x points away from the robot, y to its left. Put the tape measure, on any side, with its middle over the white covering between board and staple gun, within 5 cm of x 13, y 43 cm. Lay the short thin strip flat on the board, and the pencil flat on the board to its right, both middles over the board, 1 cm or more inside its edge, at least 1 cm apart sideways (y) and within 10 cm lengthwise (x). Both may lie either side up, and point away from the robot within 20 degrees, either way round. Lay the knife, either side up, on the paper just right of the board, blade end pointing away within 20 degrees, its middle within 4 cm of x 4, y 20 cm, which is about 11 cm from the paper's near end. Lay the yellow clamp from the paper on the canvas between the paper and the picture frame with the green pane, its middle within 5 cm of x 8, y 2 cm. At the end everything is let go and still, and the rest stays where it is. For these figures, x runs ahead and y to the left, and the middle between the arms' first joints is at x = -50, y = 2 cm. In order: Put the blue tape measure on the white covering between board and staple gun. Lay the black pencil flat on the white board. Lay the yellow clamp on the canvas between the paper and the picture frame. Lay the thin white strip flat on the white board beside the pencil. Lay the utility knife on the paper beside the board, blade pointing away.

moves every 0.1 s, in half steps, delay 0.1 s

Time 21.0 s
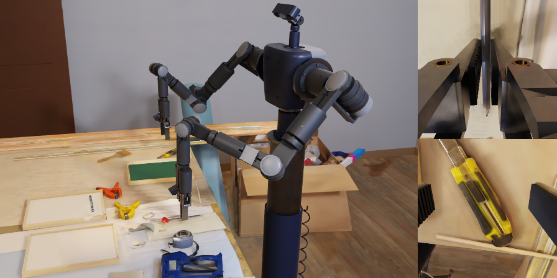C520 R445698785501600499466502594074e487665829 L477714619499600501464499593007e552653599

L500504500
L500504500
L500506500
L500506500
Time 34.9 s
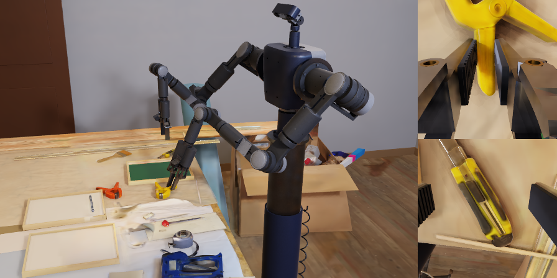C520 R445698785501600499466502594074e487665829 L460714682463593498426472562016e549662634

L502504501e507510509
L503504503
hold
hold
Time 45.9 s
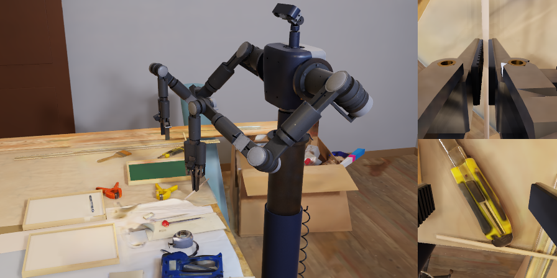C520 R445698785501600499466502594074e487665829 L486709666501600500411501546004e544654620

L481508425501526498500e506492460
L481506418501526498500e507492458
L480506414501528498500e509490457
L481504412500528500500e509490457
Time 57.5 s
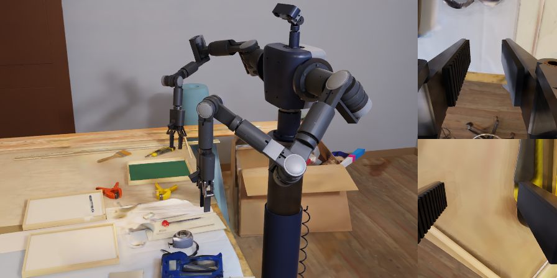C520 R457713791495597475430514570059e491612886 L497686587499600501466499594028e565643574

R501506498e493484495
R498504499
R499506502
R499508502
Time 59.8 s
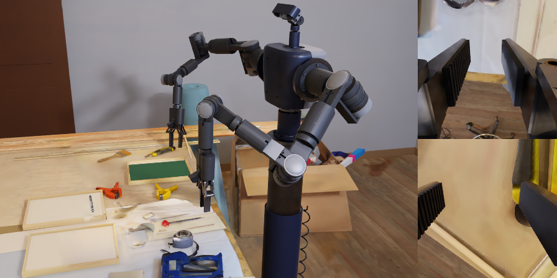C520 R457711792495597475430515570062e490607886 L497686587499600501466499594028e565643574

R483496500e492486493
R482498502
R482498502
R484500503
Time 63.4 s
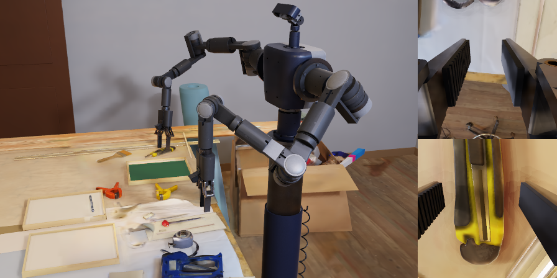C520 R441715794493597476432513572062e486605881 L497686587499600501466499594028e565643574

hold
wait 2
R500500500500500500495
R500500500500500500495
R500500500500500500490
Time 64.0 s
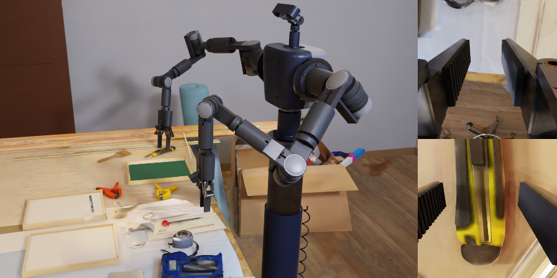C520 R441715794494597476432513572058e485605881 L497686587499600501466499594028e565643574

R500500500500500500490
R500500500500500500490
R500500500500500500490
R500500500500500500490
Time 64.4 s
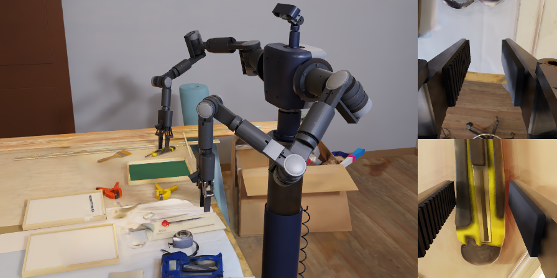C520 R441715794494597476432513572044e485605881 L497686587499600501466499594028e565643574

R500500500500500500490
R499500502500500500490
R499502502500500500495
R499502502500500500495
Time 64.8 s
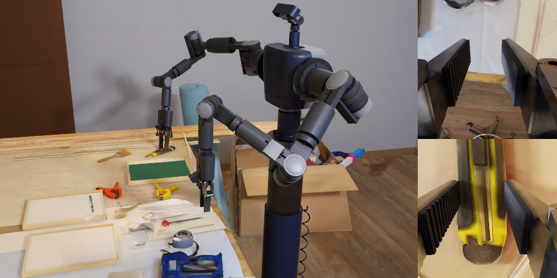C520 R442715794494597476432514572037e485605881 L497686587499600501466499594028e565643574

R500490500500500500495
R500480500500500500505
R500474500
R500500500500500500490
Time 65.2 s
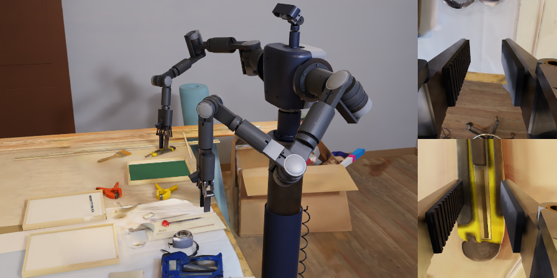C520 R442713794494597476432513572031e486605881 L497686587499600501466499594028e565643574

R500500500500500500495
R502496501500500500490
R500496500500500500490
R500500500500500500495
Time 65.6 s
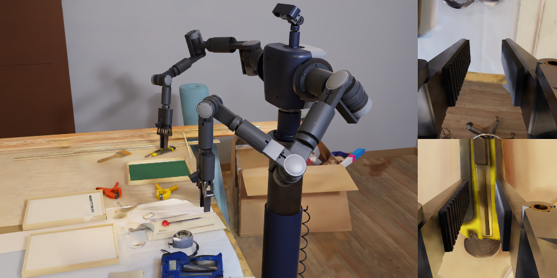C520 R442712794494597476432514572020e486604881 L497686587499600501466499594028e565643574

R500500500500500500492
R500500500500500500493
R500498500500500500495
R500500500500500500495
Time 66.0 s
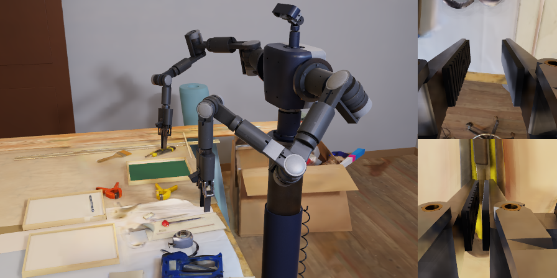C520 R442712794494597476432513572004e486604881 L497686587499600501466499594028e565643574

hold
hold
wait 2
R500500500500500500540
R500500500500500500540
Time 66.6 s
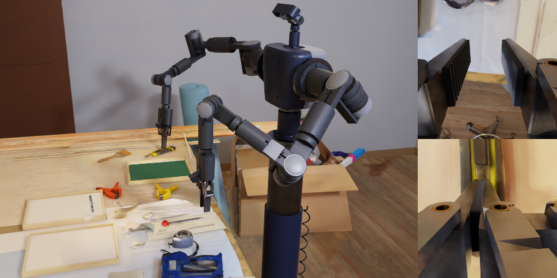C520 R442712794494597476432513572000e486604881 L497686587499600501466499594028e565643574

R500500500500500500540
R500500500500500500535
R500500500500500500522
R500500500500500500512
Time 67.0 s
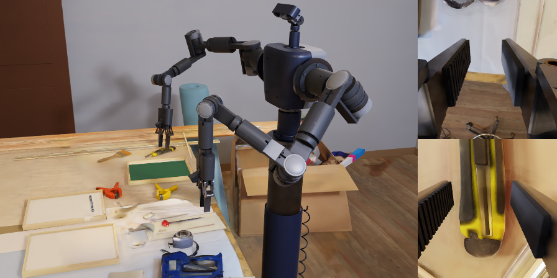C520 R442712794494597476432513572054e486604881 L497686587499600501466499594028e565643574

hold
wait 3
R500504500
R500508500502500501500
R501508498
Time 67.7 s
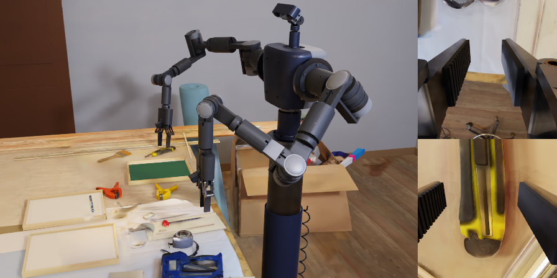C520 R442712794494597476432513572060e486604881 L497686587499600501466499594028e565643574

R501506498501500503500
R501506498
R503506499
R500506500502500501500
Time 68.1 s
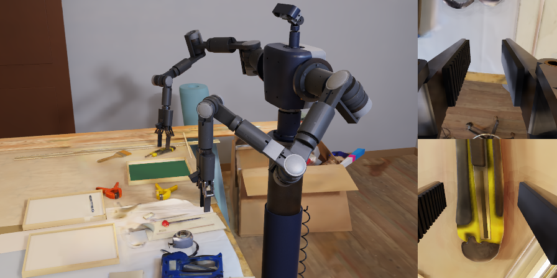C520 R441714794492597477432512573060e485604881 L497686587499600501466499594028e565643574

R500506500
R501504498
R501504498
R500504500
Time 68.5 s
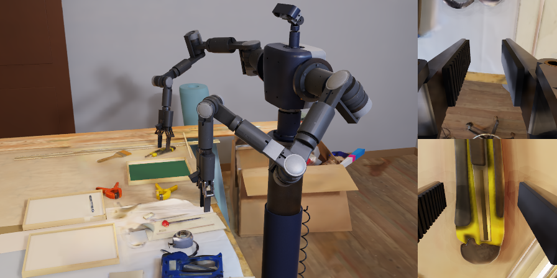C520 R442715794492597478432511573060e485605880 L497686587499600501466499594028e565643574

R500506500
R500506500
R500506500
R501504498
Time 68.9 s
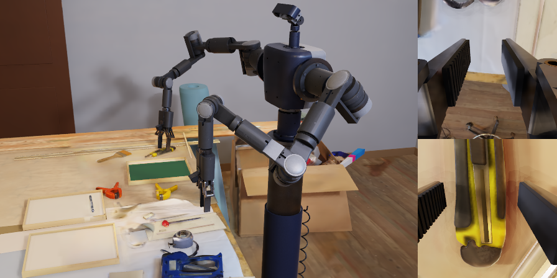C520 R442716794492597478432511573060e485605880 L497686587499600501466499594028e565643574

R503504499
R500506500
R500504500
hold
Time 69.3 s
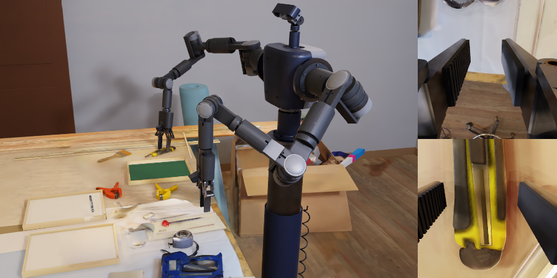C520 R442717794492597478432511573060e485605880 L497686587499600501466499594028e565643574

Re498490499
Re498490499
hold
hold
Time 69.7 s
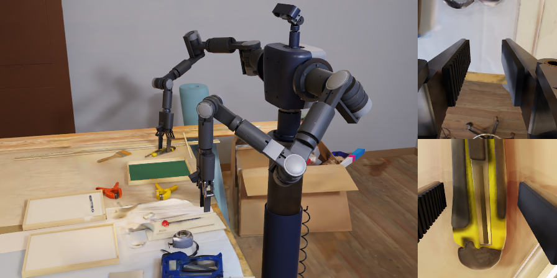C520 R442717794492597478432511573060e484605880 L497686587499600501466499594028e565643574

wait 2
R500500500500500500495
R500500500500500500495
R500500500500500500495
R500500500500500500490
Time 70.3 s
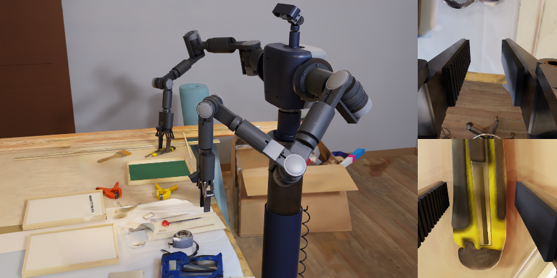C520 R442717794492597478432511573055e484605879 L497686587499600501466499594028e565643574

R500500500500500500495
R500500500500500500490
R500500500500500500490
R500500500500500500495
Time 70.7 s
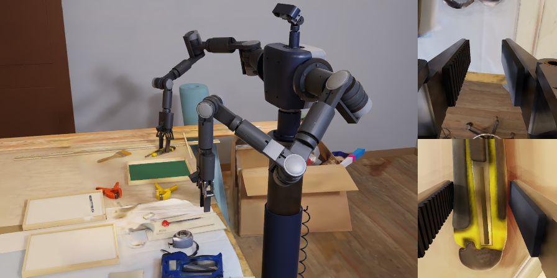C520 R442717794492597478432511573045e484605879 L497686587499600501466499594028e565643574

R500500500500500500490
R500500500500500500495
R500500500500500500495
R500490500500500500495
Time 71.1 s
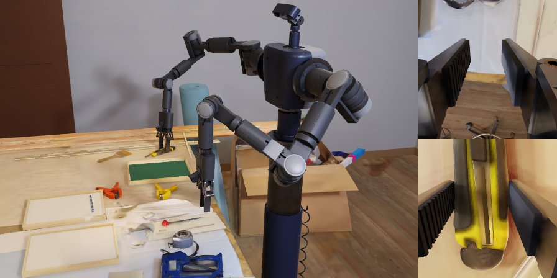C520 R442717794492597478432511573043e484605879 L497686587499600501466499594028e565643574

R500480500500500500505
R500476500
R498476499
R498474499
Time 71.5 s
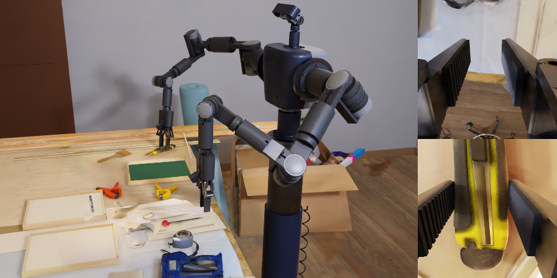C520 R442714794493597478432511572043e485603880 L497686587499600501466499594028e565643574

R498474499
R498474499
R498474499
R498476499
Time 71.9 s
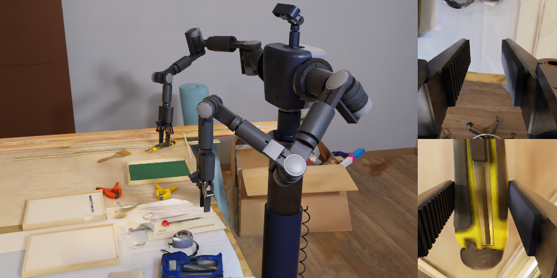C520 R442709794493597479432511572043e485601881 L497686587499600501466499594028e565643574

R498476499
R500484500
R498494499
hold
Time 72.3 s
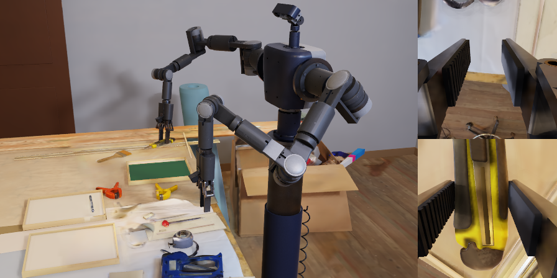C520 R442705794492597478432511572043e486600881 L497686587499600501466499594028e565643574

hold
R496500494e497500497
R484502479501502503500e485504482
R468504452501502504500e469512461
R458504423500500506500e454518439
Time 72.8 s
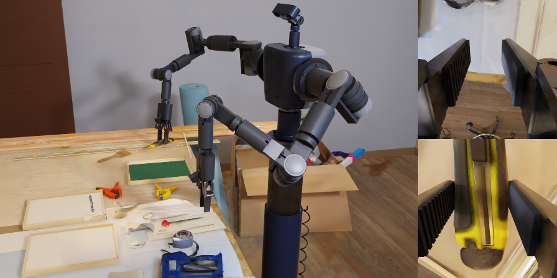C520 R440705791491597479433510573043e483601878 L497686587499600501466499594028e565643574

R453506396500502506500e444524415
R453508366497502508500e437530394
R459508338495502507500e438538373
R472506315493504506500e443544353
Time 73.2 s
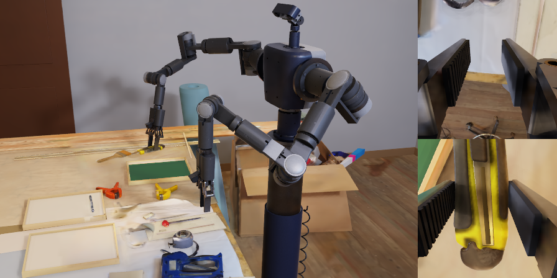C520 R430706774486597479434507575043e474605864 L497686587499600501466499594028e565643574

R492506290492506504500e453548338
R514506275489508500500e468552324
R540506263485508499500e488554319
R568504263484508496500e507552317
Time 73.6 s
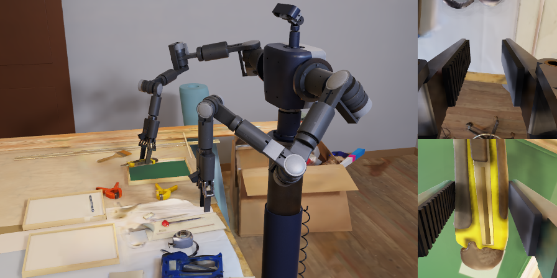C520 R426707728480594474441510580043e465615828 L497686587499600501466499594028e565643574

R594502266486510493500e524548317
R615500278487510489500e543544320
R633498293487510484500e559538332
R645494312489510483500e568530348
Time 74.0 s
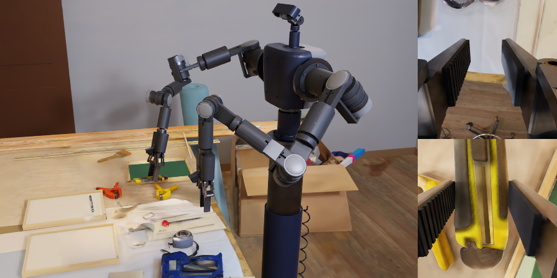C520 R443707684482593467449521584043e470624793 L497686587499600501466499594028e565643574

R651494338491510484500e575522364
R649490361491508484500e576516385
R636490390495506485500e570512406
R616490415496506488500e562506425
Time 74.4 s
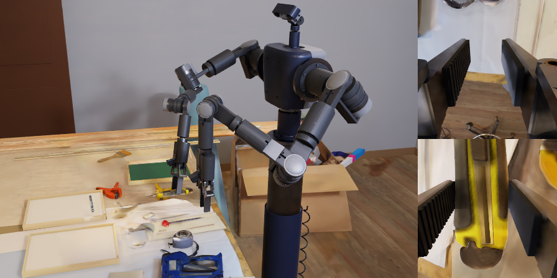C520 R471706653489592462459531586043e484628768 L497686587499600501466499594028e565643574

R588492439497504490500e547504447
R553496466e528502470
R524498486e510500489
R508500496
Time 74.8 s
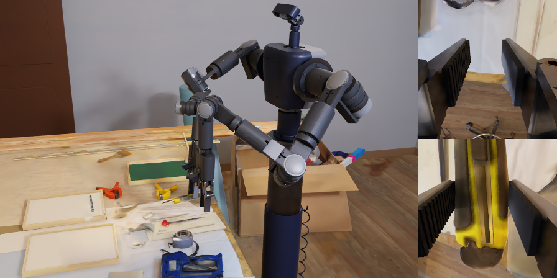C520 R485705643493592461463534587043e492629758 L497686587499600501466499594028e565643574

hold
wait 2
R500506500
R500512500
R500514500
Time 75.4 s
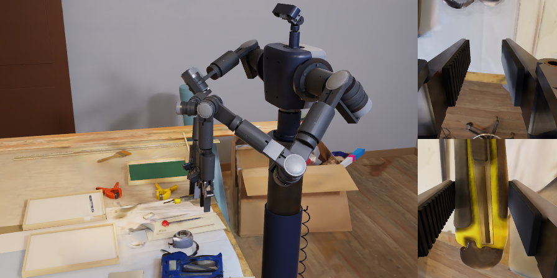C520 R486705643493592461464534587043e493629757 L497686587499600501466499594028e565643574

R500514500
R502514501
R502512501
R500510500
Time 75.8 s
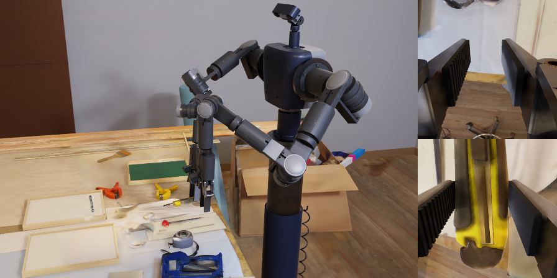C520 R486708643493592461464534587043e493631757 L497686587499600501466499594028e565643574

R500508500
R502508501
R500508500
R500508500
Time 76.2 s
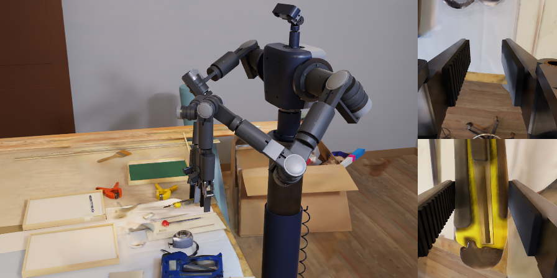C520 R486710643493592461464534587043e494631757 L497686587499600501466499594028e565643574

R500508500
R502506501
R502504501
R500504500
